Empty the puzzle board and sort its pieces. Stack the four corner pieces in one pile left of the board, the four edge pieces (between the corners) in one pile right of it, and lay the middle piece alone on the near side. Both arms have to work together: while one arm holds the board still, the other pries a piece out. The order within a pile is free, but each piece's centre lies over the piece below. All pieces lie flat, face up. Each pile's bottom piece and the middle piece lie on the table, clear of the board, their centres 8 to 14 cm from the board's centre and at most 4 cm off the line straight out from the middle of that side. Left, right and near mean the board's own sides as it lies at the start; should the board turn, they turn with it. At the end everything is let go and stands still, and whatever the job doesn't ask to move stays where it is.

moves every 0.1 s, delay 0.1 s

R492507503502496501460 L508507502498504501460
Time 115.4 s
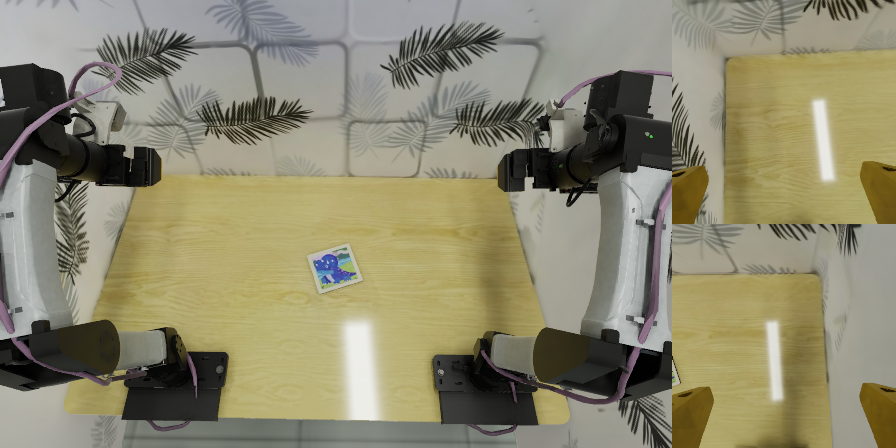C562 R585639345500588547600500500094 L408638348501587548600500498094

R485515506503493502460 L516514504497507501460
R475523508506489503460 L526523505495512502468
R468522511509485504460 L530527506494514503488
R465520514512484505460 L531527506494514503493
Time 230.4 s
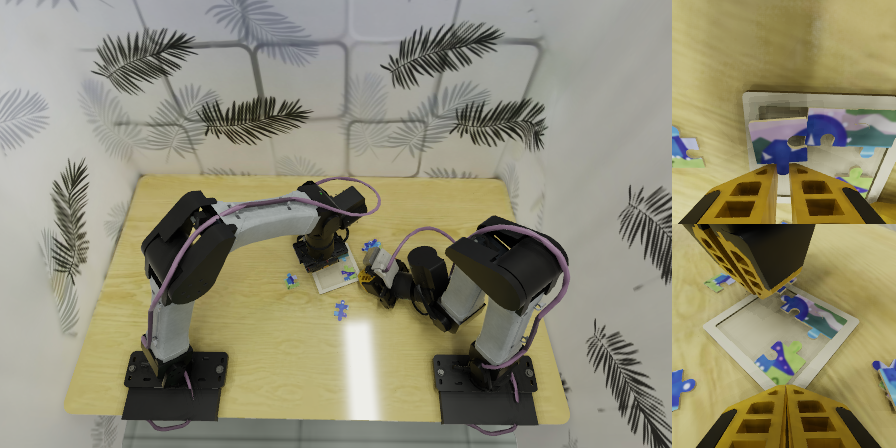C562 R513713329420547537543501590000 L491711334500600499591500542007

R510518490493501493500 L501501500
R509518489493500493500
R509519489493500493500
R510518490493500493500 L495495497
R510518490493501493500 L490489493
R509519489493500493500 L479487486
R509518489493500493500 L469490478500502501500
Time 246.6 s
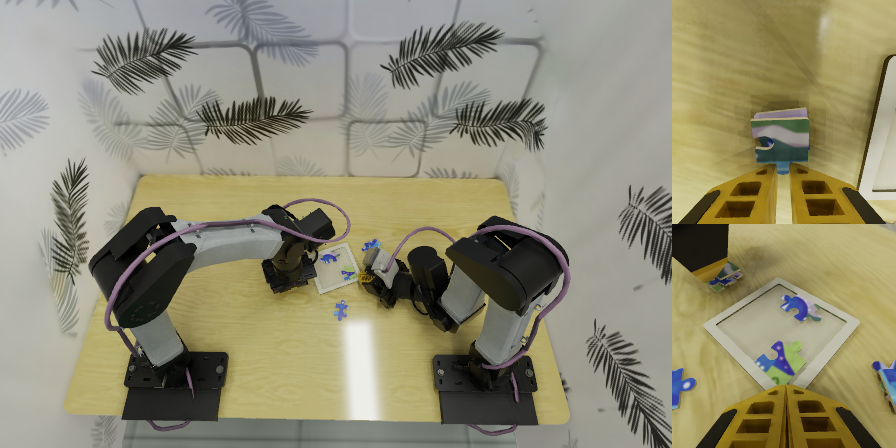C562 R513713329420547537542500591000 L475713323498600499594502533007

R509518490492501493500
R509518489492501493500 L500500500500500500511
R510519490492501493500 L500500500500500500511
R510519490492501493500 L500500500500500500508
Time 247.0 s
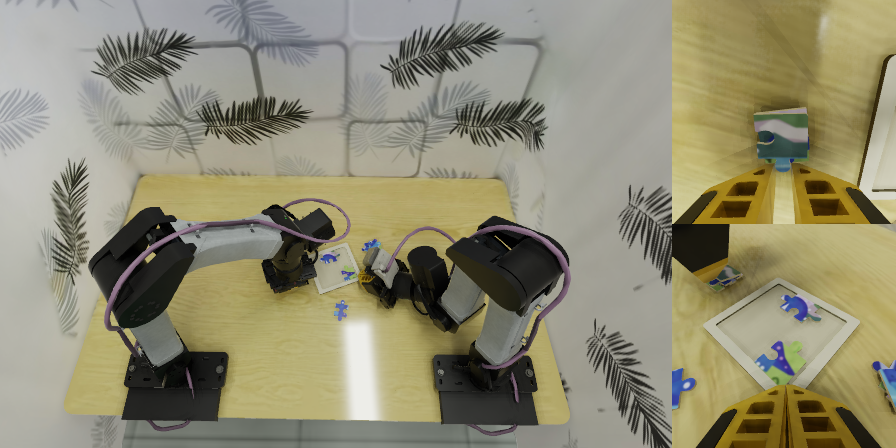C562 R513713329420547537542500591000 L475713323498600499594502533016

R510518490492501493500
R509518489492501493500
R509519489492501493500
R509518490493501493500 L504489504
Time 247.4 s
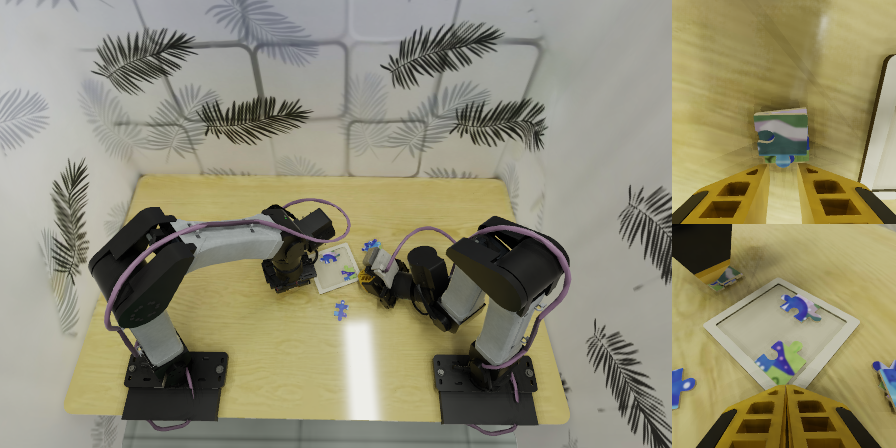C562 R513713329420547537542500591000 L475713323498600499594502533017

R510518490493501493500 L509478507
R510518490493501493500 L519472516500500500540
R510518490493501494500 L527473523500500500540
R510518490493501493500 L517486515498500502523
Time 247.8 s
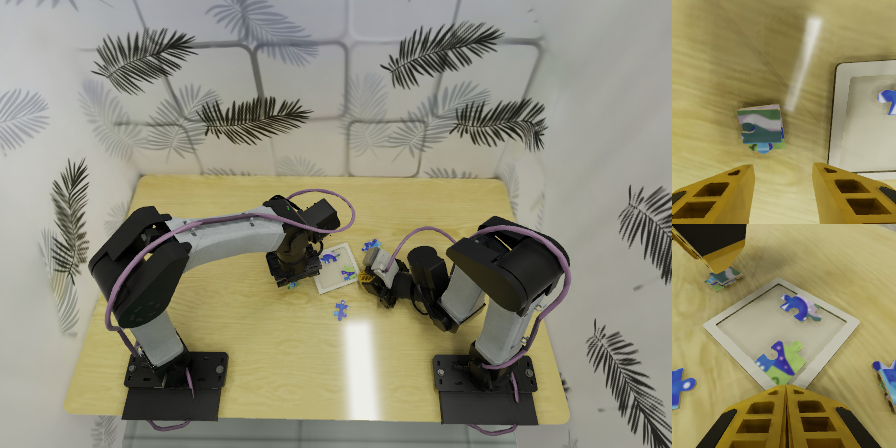C562 R513713329420547537542500591000 L482704328503600503594497533056

R510518490493501493500 L515500513496501504500
R509518489493501494500 L515507513495501505500
R510518490493501494500 L516505514496501504500
R510518490493501493500 L520507518497502502500
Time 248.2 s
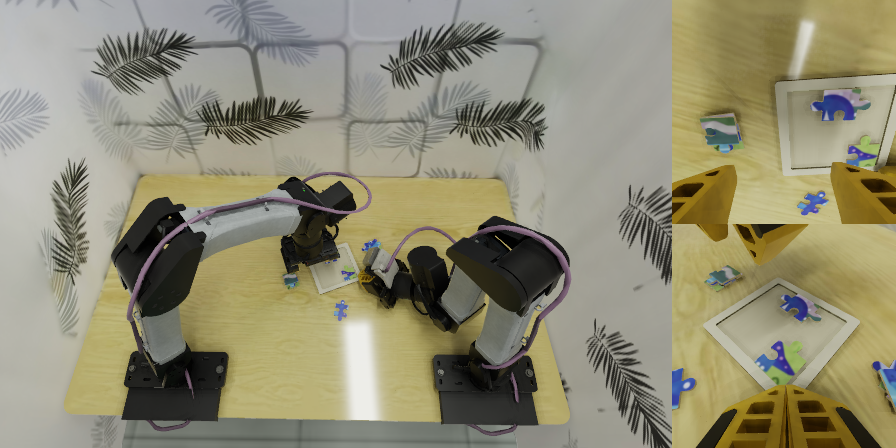C562 R513713329420547537542500591000 L489703334502600502594497533058

R510518490492501493500 L518510515497502502500
R509518489492501493500 L516512514497502502500
R509518489492501493500 L513517510497501502500
R509518489493501493500 L508518506496501503500
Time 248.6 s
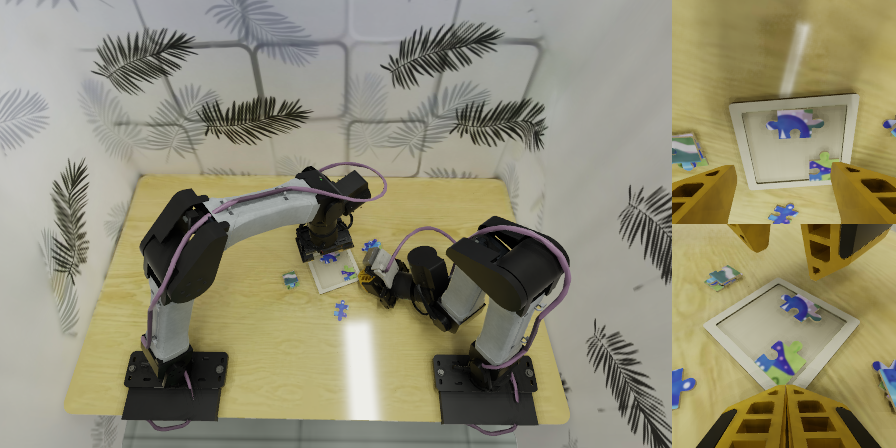C562 R513713329420547537542500591000 L495705339502600503595497532058

R510518490493501493500 L507519505497501502500
R510518490493501494500 L505516503497501502500
R510518490493501493500 L503515502497501501500
R510518490493501493500 L504515502
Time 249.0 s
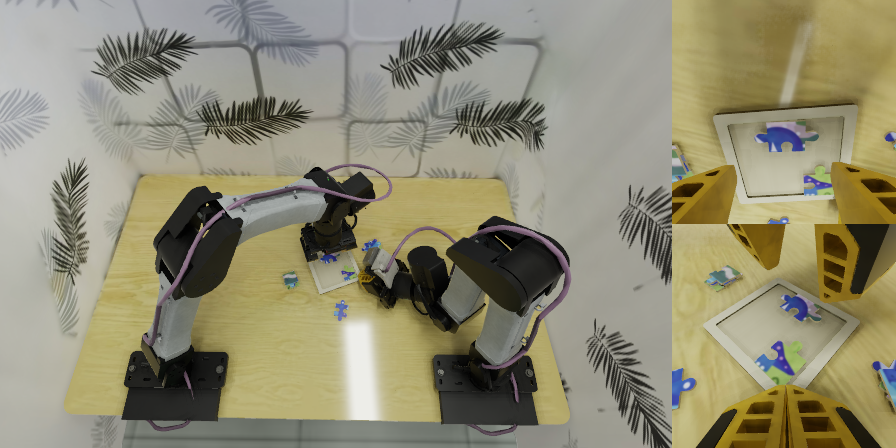C562 R513713329420547537542500591000 L495708340500600501595499531058

R509518490493501493500 L504516502
R510518490493501493500 L504516501
R510518490493501493500 L503518500
R510518490493501493500 L502520499
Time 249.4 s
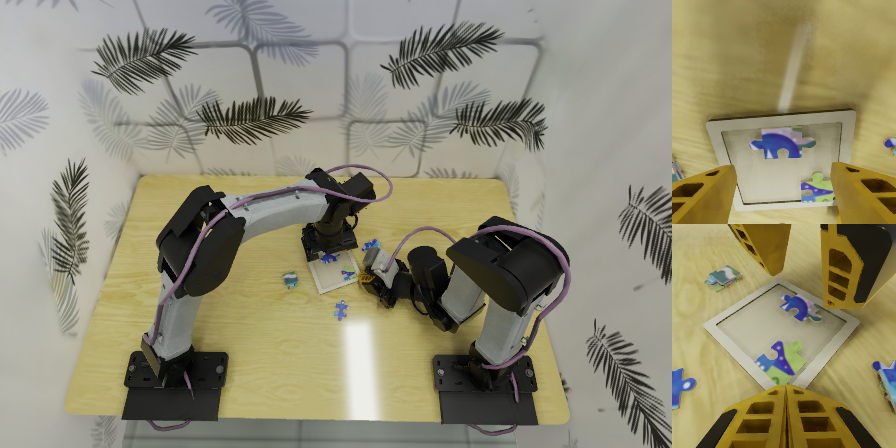C562 R513713329420547537542500591000 L496709341502600502595498531058

R510518490493501493500 L501520498497500501500
R510518490493501493500 L499518497497500502500
R510518490493501493500 L499516497497500502500
R510518490492501494500 L499514497497500502500
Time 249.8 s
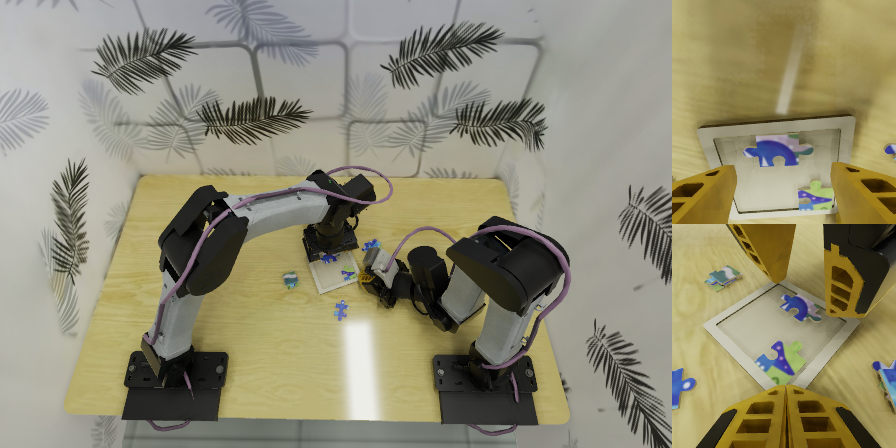C562 R513713329420547537542500591000 L497710341502600502595497531058

R510518490493501494500 L499514497497500502500
R509518489493501493500 L499514497497500502500
R509518489493501493500 L499512497497500502500
R509518489493501493500 L500507498
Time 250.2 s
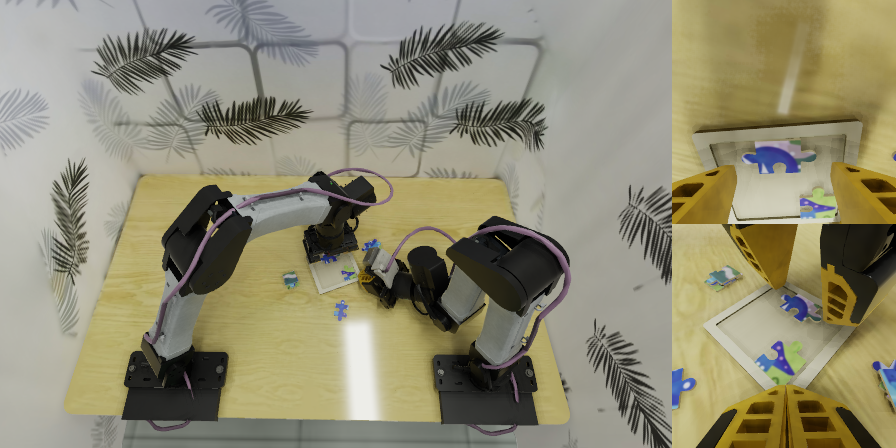C562 R513713329420547537542500591000 L496713341500600501595499531058

R510518490493501493500 L500502498
R510518490493501493500 L501499499
R510519490492501493500
R510519490492501493500
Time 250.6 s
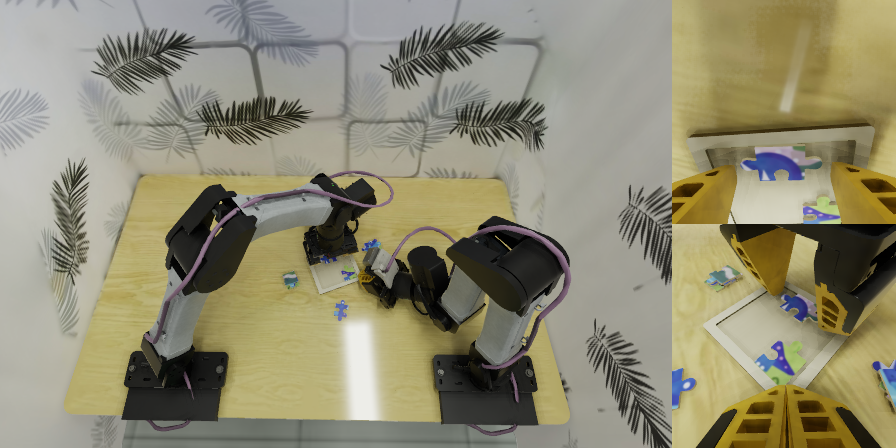C562 R513713329420547537542500591000 L496714341500600500595500531058

R510518490493501493500 L499501501
R509518490493501493500 L499504501500499500500
R509518489493501494500 L498507502
R510518490493501493500 L498507502
R510518490493501493500 L498506501
R510519490492501493500 L498504501
R510518490493501493500 L498503501
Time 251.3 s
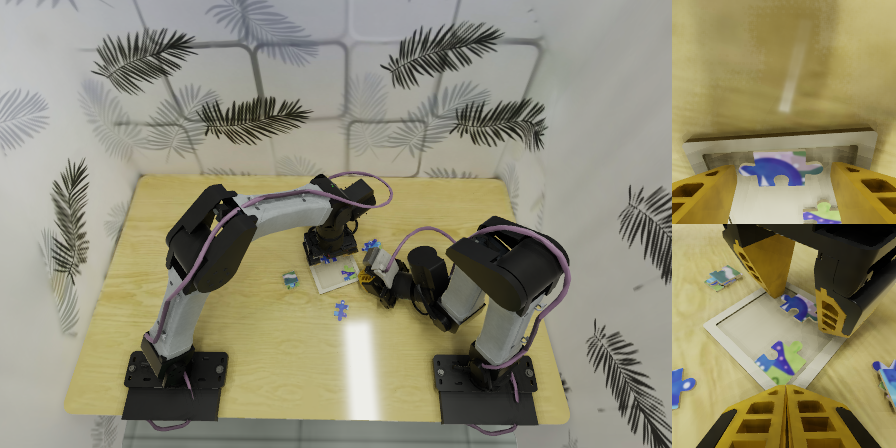C562 R513713329420547537542500591000 L496715341500600500595500532058

R510518490493501493500 L498503501500499500484
R509518489492501493500 L498503501500499500484
R509518490492501493500 L497503500500499501491
R510518490493501493500 L497503500500499501495
